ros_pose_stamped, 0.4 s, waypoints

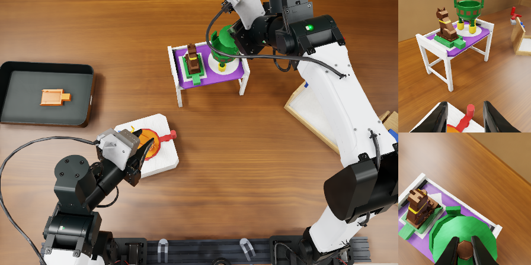R 467 -60 263, 51 48 -71, 72 -69 5, 13. L 239 140 200, 76 -58 -30, -61 -79 -1, 31. Camera 29 22 903, 30 0 -95, -1 -100 0
right_pose: {position: {x: 0.4667, y: -0.0596, z: 0.2625}, orientation: {x: -0.846, y: -0.373, z: -0.358, w: 0.128}}
right_gripper: {position: 0.0127}
left_pose: {position: {x: 0.2394, y: 0.1404, z: 0.2002}, orientation: {x: 0.764, y: -0.260, z: 0.561, w: 0.187}}
left_gripper: {position: 0.0312}

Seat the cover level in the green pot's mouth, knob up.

right_pose: {position: {x: 0.4648, y: -0.0466, z: 0.2606}, orientation: {x: -0.832, y: -0.391, z: -0.359, w: 0.163}}
right_gripper: {position: 0.0004}
left_pose: {position: {x: 0.2393, y: 0.1402, z: 0.2002}, orientation: {x: 0.763, y: -0.261, z: 0.561, w: 0.188}}
left_gripper: {position: 0.0300}
